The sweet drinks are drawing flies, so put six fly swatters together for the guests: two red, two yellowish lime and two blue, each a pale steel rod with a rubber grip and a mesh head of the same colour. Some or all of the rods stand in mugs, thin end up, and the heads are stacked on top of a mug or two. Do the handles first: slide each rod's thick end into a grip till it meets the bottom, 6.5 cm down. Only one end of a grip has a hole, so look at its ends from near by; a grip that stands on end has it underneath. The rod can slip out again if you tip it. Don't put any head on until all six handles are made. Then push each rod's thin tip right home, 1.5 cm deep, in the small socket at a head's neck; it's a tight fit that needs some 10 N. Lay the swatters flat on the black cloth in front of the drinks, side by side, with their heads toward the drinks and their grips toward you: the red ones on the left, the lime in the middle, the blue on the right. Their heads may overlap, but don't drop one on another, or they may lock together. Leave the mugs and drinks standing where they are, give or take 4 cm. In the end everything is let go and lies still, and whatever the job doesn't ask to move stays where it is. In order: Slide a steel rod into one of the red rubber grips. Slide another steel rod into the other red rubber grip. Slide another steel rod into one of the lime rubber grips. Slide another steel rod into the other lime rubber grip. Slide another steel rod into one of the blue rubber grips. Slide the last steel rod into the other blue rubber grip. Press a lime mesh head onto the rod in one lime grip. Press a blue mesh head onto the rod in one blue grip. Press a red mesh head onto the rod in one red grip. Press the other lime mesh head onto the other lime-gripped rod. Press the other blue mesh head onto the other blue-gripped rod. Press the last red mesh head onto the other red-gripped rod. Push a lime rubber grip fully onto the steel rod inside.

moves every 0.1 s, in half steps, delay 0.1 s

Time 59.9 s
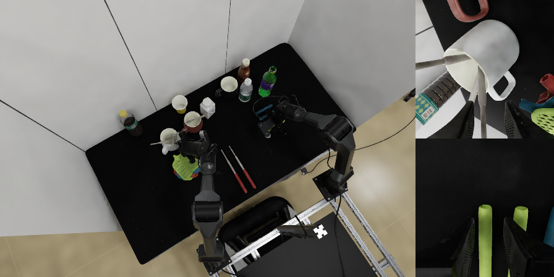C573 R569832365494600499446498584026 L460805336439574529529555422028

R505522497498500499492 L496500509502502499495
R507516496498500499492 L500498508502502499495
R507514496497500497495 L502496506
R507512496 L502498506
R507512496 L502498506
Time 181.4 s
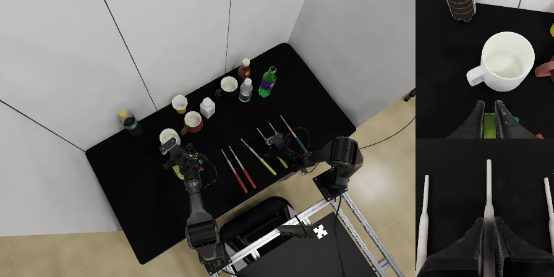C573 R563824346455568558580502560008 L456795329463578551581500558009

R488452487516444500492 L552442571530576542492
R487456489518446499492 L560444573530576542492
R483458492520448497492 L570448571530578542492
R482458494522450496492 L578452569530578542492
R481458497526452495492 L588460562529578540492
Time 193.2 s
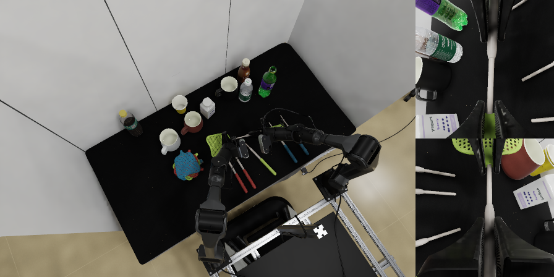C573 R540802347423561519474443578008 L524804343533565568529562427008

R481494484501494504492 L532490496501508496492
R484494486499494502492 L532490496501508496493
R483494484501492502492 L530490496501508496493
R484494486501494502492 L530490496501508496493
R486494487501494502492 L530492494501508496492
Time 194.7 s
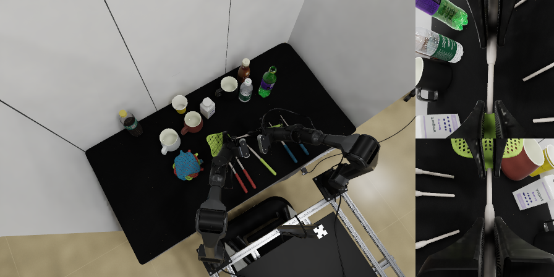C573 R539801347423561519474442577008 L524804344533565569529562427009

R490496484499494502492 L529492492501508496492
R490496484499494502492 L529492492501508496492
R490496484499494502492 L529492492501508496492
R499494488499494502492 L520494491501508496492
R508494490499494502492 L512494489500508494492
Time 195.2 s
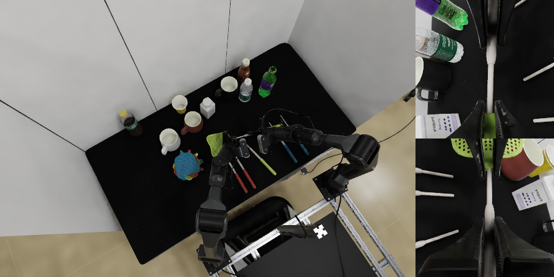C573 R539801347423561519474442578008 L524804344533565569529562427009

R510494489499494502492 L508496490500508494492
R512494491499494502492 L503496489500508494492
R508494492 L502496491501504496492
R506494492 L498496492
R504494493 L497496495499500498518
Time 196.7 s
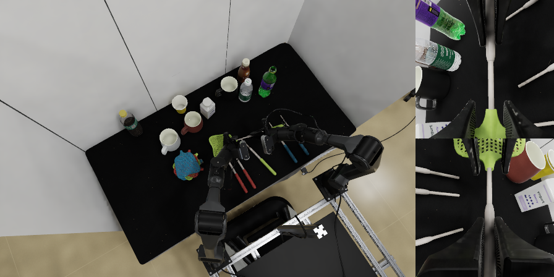C573 R543801346422560516473444578008 L526802341539563567527562426025

R544514519468540519492 L471480468507488494500
R538516517461550525492 L453478463504476491500
R532518510458556528492 L430480460497456482500
R527516507460558527492 L411484461493440479500
R524518504463558526492 L401488468490430476500
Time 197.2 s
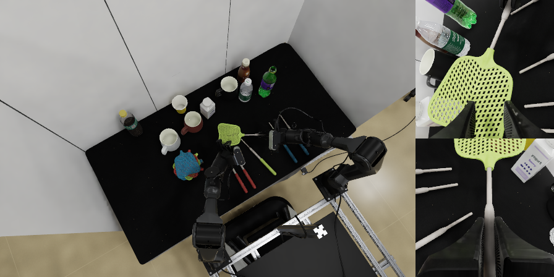C573 R552805348422557526504463593008 L517798334531560574541562433025

R521520501467556523492 L398490475487426474500
R523524502470554520492 L400492483487426472500
R525530502471554516492 L403492486486426471500
R527538501474554511492 L407494493485426467500
R527544501475556507492 L409492499484424463500
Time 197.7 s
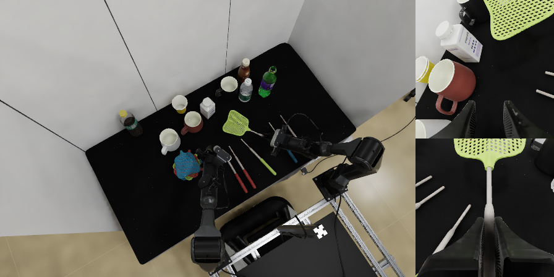C573 R557810347427554542543488589008 L496796330501564577578547459025

R530548503478556502492 L413492506484426461500
R530552505479558499492 L415498508481430459500
R528558503485558498492 L417514507480432456500
R526562504487560497492 L417522505480434454500
R514562507494548500492 L422530502481440458500
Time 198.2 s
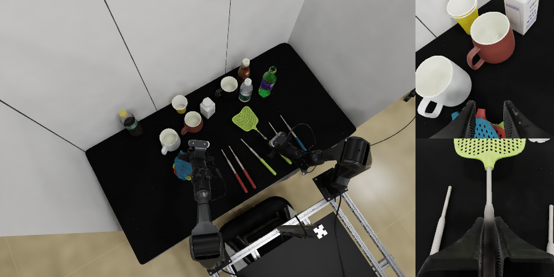C573 R563822346450563559577502563008 L475796331482577562598517507025

R506564509498538501492 L428532500482446461500
R500554506501522502492 L444536500486460471500
R495542503502510501492 L459538500492470477500
R495528503 L479534506496484486500
R492520502 L490526511500492494500
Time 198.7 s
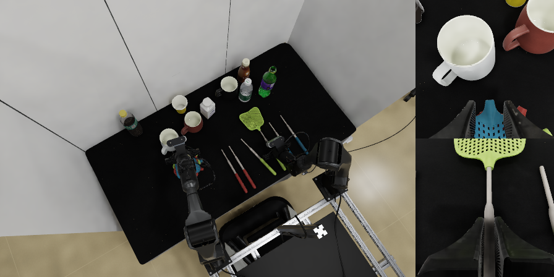C573 R565832347461564566587502549008 L463802329482585549594502533025

R490510503 L497514513
R490506501 L499504513
R492504502502500501519 L499500513
R492504502502500501519 L499500513
R492502500502498501515 L499500513
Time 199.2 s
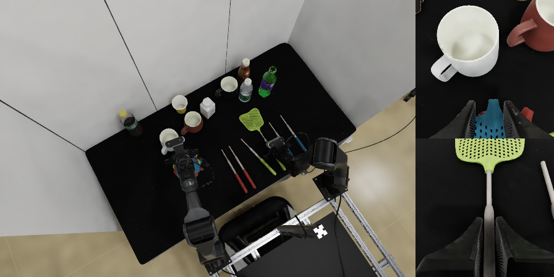C573 R565833347461563567587503549024 L462805329482586547594500535025

R492502500 L499500513
R494502500 L499500511
L500498506
L499496504
L501496504
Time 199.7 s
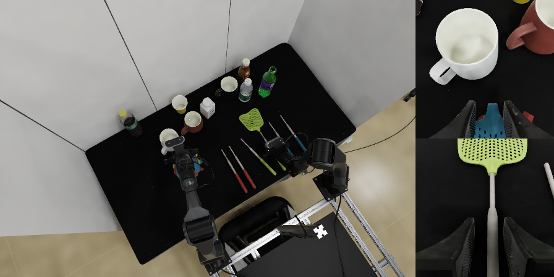C573 R564834347460563567587503550026 L462805330482586548594500535025

hold
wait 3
R500492500
R502482499
R508460506496502499500
R518444512491504498500
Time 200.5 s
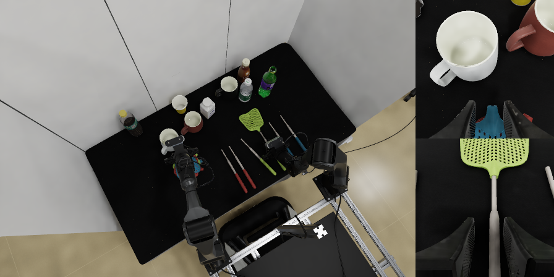C573 R563831347458562567586503551026 L462804331482585549594500535025

R556456531485504491500
R590474551481502484500
R595504546481498482500
R580524529483494482500
R546532509489494488500
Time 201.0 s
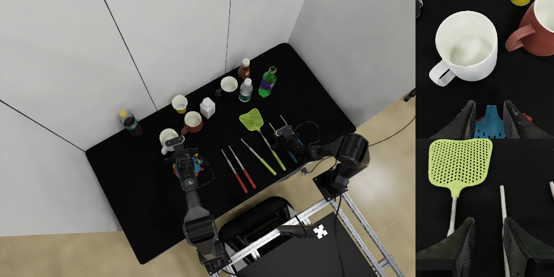C573 R576825357465570562587501549026 L462804331482585549594499535025

R524532498492496494500
R513524493495500497500
R511514495
R510508497
R510506497
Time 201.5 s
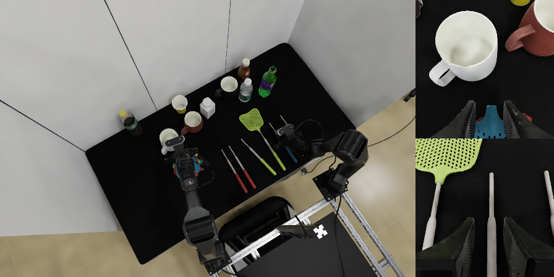C573 R577828357465572559586501551026 L462804331482585549594499535025

R509506496
R509504496
R507504496
R506502498
R504500499
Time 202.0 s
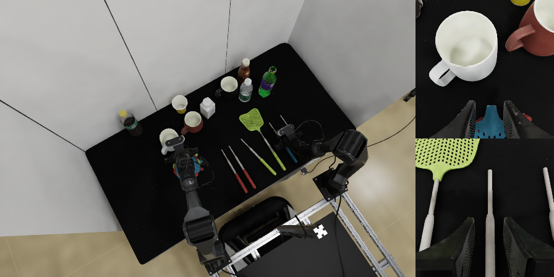C573 R578829356465573559586501550026 L462804331482585549594499535025

hold
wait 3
R499508502 L499506502498502501500
R497516505498500499500 L500510508
R498522507 L500518508500504500500
R496524507 L502522508
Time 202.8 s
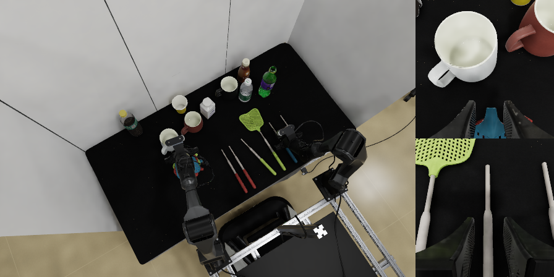C573 R579832356467575558587500549026 L462806331482586548594500535025

R492518508 L502520506
R489514507 L501520502
R489510507 L502518499
R489508507 L501516498
R491506504501498502495 L501512498499500498495
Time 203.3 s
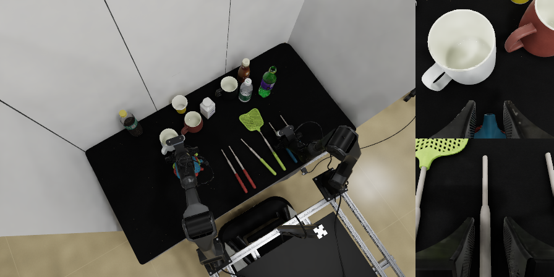C573 R579834357467574559587500549026 L462808333483585549594500534025

R492506502498500501495 L501510496498502499495
R494506500 L501508496
R494506500 L501506496
R496506499 L499506496
R498506499 L499506496
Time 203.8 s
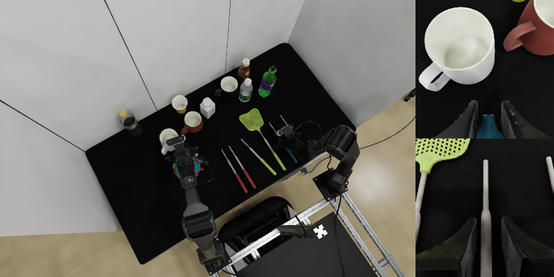C573 R578834358466573559587501549022 L463809333483585549594500533021

R499506496498498499478 L499506496500498500479
R499506496498498499478 L499504496500498500479
R500506494498498499490 L499502498500500500492
R501506496498498499492 L499502498500500500492
R501506496498498499493 L499502498500500500492
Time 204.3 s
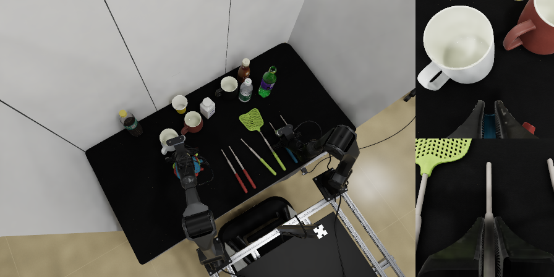C573 R578834358466573559587501549008 L463809333483586549594499533009

R501504496498500499493
R501496496 L499490498
R501488498 L499478498
R503462497499498498493 L504452499502506508492
R501438498502494499493 L509426502506514515492
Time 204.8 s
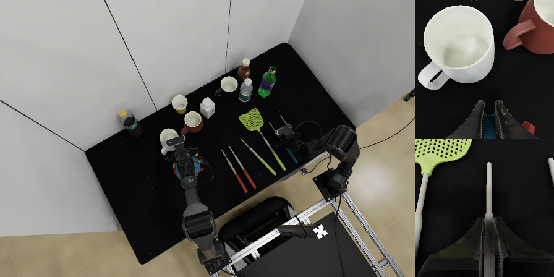C573 R578834357466575557587501549008 L463808332483586549594499533009

R487426497510474499492 L516414523518530530492
R469424502519458501492 L525414541528544544492
R450430505525442500492 L538422558538554550492
R434434507531434500492 L547426568544560550492
R422432510535430501492 L562430573548564548492
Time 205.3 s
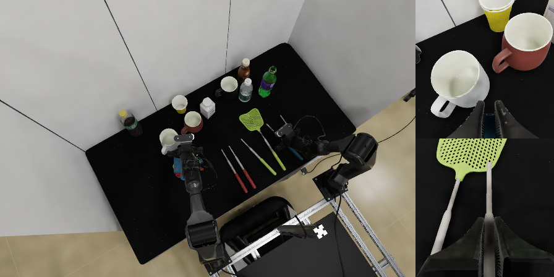C573 R574824355455574551573497569008 L467796337479574564598517512009

R416432510537430501492 L573430574549568545492
R411430509539430500492 L588436566547570539492
R410432505542430502492 L598444557547572537492
R414434502544432501492 L606468543542576533492
R415440497543432499492 L611482531537578530492
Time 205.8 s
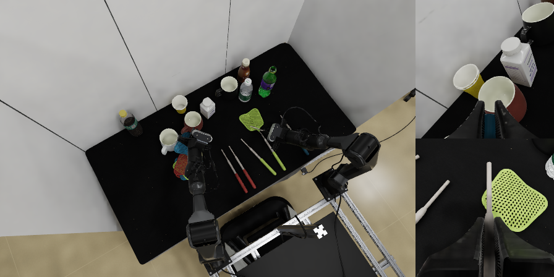C573 R557814355434565537526474593008 L484785351503543590584548475009

R416442495543432497492 L609506513532580527492
R417444491543432497492 L603526498527582526492
R422448487540434496492 L586558473518582522492
R428454484540436494492 L573582456511584520492
R432460478532446496492 L550588448504572515492
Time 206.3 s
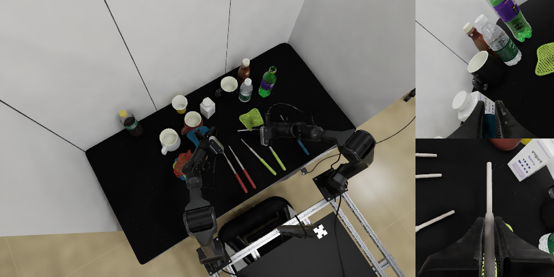C573 R542807355425562522482448584008 L504794348548533581552564443009

R433466474526456497492 L532584448501558512492
R444474475515474502492 L526546473502534508492
R455478479507486504492 L528514497505518505493
R474482488502494506492 L519494510505506503493
R484480494502498506492 L513488511504504501492
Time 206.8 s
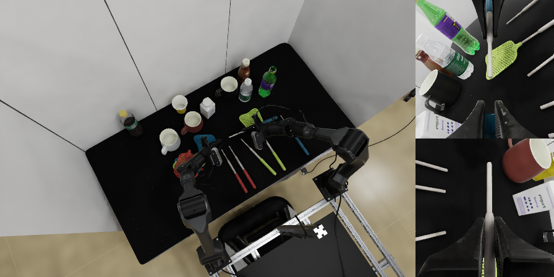C573 R533806352424563515465441573008 L510806341564537567533565432008

R491480496500498506492 L505490511
R490480494500498506492 L503490510
R490480494500498508492 L503492510
R491480496500498508492 L502492508
R491480496500498506492 L503494505
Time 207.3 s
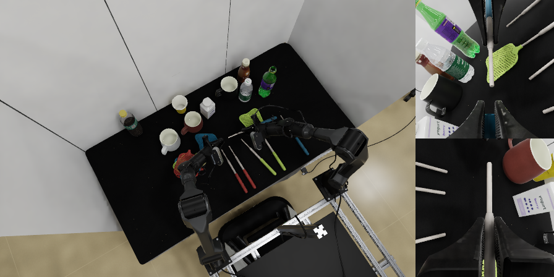C573 R533806352424563515466441573008 L510805342565536567532566433008

R492482494500498506492 L503498503
R495486495
R497490497
R499494498
hold
